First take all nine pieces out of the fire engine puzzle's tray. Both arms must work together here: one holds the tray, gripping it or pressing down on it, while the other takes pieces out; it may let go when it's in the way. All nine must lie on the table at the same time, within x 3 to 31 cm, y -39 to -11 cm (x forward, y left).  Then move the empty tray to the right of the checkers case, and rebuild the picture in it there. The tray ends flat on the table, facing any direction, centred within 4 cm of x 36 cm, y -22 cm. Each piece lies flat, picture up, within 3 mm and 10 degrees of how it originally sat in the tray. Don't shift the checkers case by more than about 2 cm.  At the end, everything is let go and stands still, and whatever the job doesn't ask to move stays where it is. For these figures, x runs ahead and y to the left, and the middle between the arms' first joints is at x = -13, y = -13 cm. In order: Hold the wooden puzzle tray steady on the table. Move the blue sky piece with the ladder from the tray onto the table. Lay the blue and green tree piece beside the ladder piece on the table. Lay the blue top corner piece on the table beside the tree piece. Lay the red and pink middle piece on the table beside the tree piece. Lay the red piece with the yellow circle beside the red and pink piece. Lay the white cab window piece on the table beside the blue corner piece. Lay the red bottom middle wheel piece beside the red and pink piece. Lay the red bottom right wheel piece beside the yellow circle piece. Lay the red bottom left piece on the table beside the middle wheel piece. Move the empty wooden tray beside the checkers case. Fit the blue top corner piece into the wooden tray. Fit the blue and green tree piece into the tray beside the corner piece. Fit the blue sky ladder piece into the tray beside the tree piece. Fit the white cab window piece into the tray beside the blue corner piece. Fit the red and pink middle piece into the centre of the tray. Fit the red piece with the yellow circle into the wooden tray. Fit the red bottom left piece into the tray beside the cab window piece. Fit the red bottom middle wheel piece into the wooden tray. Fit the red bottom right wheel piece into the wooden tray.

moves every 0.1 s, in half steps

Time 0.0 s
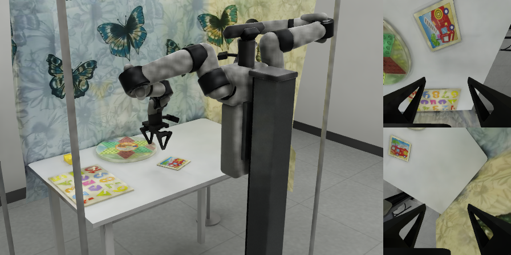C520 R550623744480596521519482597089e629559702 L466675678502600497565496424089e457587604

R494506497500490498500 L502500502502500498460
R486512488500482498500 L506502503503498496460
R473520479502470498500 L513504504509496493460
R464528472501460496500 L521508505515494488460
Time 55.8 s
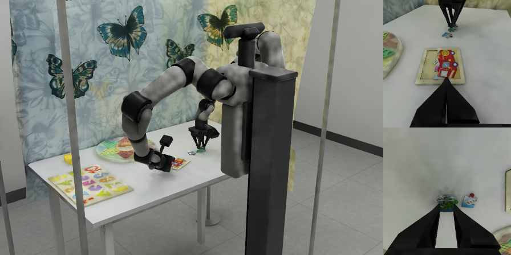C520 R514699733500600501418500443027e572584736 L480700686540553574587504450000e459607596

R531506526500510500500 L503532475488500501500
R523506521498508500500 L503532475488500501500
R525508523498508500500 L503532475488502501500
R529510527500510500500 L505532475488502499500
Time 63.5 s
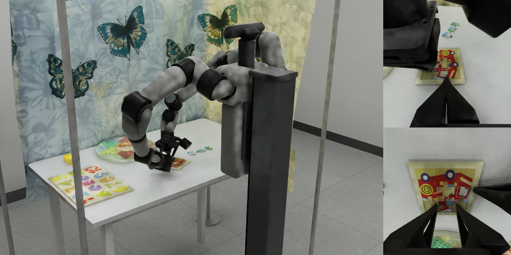C520 R476702701501600501452501412036e539597724 L480700686540553574587504450000e459607596

R499504494498498500482 L505532475488500501500
R500504498500498500491 L503534475488500501500
R501504496500498500495 L503532475488502499500
R500504496500498500494 L503532475488502501500
R501504496498498500494 L503532475488500501500
R501492496498498500505 L503532475488500501500
R500480496 L503532475488500501500
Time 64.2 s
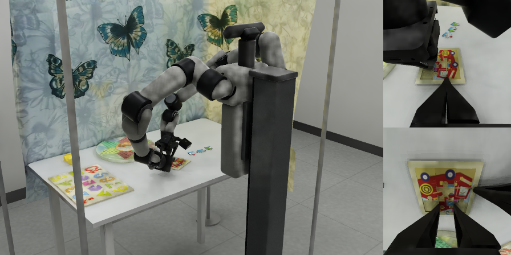C520 R476702701501600502453502412028e539597724 L480700686540553574587504450000e459607596

R500482496 L503532475488500501500
R498488496 L503532475488500499500
R500494496 L505532475488502499500
R500494496 L503534475488500501500
R500494496 L503532475488500501500
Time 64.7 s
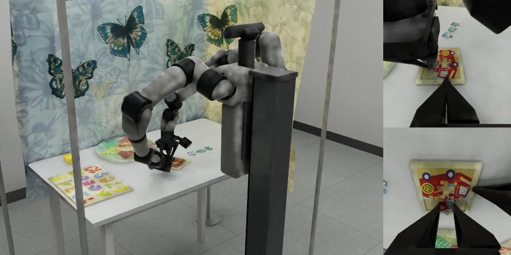C520 R476701701500600502453502412028e539596725 L480700686540553574587504450000e459607596

R500494496 L503532475488500501500
R500496496 L503532475488500501500
R498498496 L503532475488502501500
L505534475488502499500
L503532475488500501500
L503532475488500501500
L503534473488500501500
R513494506500506500500 L503532475488500501500
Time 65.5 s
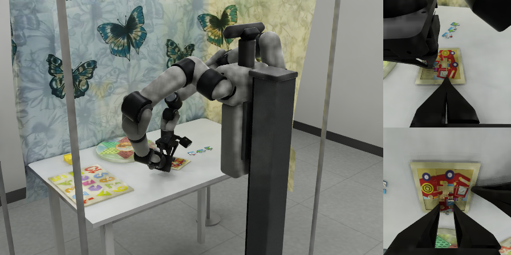C520 R476700700501600500453501412028e540596725 L480700686540553574587504450000e459607596

R528488513500512500500 L503532475488502501500
R548492532502520500500 L505534475488502499500
R566502546504524500500 L503532475488500501500
R566506542504522498500 L503532475488500501500
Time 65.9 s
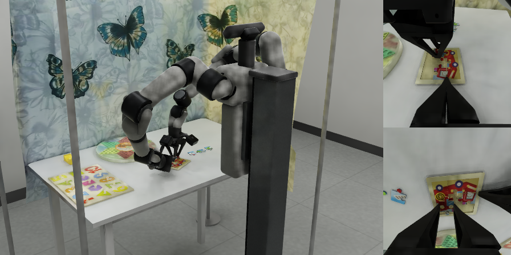C520 R485698704500600500442500418028e548592730 L480700686540553574587504450000e459607596

R561504539502522500500 L503532475488500501500
R561502537502522502500 L503532473488500501500
R561504535500520500500 L503532475488502501500
R561504539502522500500 L503532475488500499500
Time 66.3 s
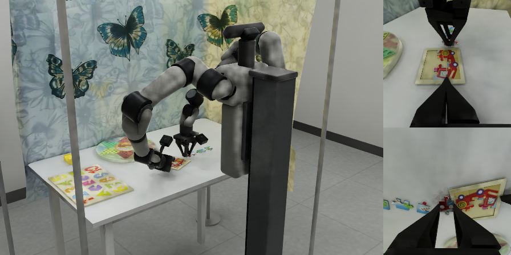C520 R497698710500600500431500427028e557588734 L480700686540553574587504450000e459607596

R561502537502524500500 L503532475488500501500
R562504531500520500500 L503532475488500501500
R559506535500522500500 L503532475488500501500
R558506533500522500500 L503534473488502501500
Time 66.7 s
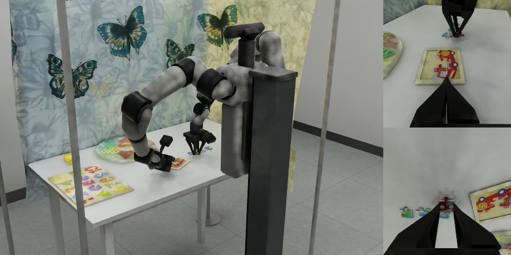C520 R508699716500600500422500438028e566585735 L480700686540553574587504450000e459607596

R558506531500522500500 L503532473488502501500
R537504520502512500500 L503532475488500501500
R528506515502510500500 L503532475488500501500
R526508515500510502500 L503532475488500499500
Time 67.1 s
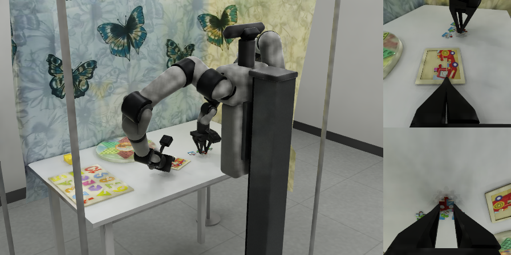C520 R515699719500600500416500445028e572583736 L480700686540553574587504450000e459607596

R534512516500512500500 L505534475488500499500
R530510516502510500500 L503532475488500501500
R521506505500506500500 L503532475488500501500
R514510502500506500500 L505534473488502499500
